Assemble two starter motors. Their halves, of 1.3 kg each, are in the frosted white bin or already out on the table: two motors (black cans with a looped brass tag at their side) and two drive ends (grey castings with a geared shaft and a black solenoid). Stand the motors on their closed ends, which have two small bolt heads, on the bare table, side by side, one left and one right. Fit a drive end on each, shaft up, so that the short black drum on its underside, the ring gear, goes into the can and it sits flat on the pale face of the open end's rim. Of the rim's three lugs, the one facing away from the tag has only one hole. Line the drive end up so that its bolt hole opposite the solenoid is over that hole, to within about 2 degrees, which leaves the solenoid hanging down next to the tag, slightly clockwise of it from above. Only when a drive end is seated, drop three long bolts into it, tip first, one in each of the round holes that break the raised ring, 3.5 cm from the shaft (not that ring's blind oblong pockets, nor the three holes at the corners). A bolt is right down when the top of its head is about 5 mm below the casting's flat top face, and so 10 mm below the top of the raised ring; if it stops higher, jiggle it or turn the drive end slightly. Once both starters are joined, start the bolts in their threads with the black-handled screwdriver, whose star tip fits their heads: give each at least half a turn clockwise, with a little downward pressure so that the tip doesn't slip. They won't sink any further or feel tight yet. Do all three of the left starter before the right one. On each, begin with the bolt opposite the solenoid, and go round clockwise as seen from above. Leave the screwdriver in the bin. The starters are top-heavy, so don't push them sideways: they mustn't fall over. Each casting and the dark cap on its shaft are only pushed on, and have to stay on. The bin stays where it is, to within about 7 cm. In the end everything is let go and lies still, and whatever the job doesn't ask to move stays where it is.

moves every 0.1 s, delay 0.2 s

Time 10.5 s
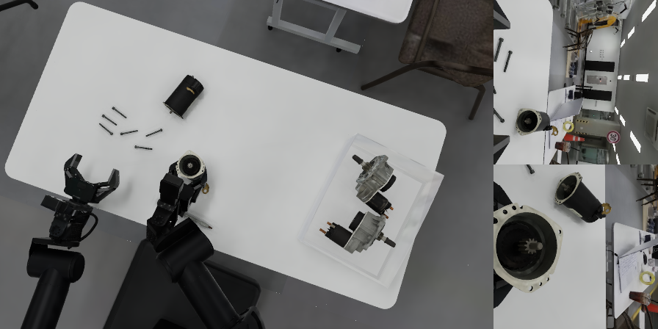C584 R461773277531557576593499463063e493726165 L401763284537504593593491463107e371727156

R501489507503500500490
R500489506
R500489506
R500492505
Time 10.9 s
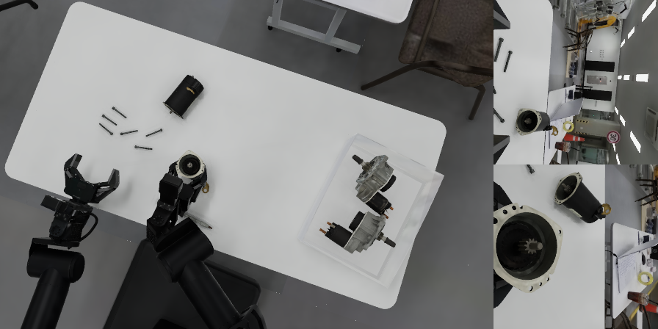C584 R461772277531557576593498463063e494725165 L401763284537504593593491463107e371727156

R501495503
R500497502
R500498501
hold
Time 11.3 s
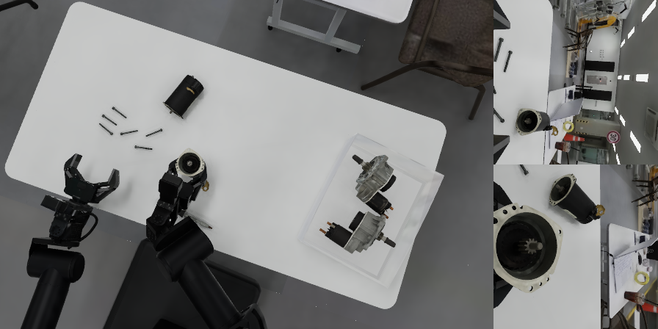C584 R461771278531555577593499463063e494725166 L401763284537504593593491463107e371727156

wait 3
R500503500
R500506500
R500506499
R498506499e507496508
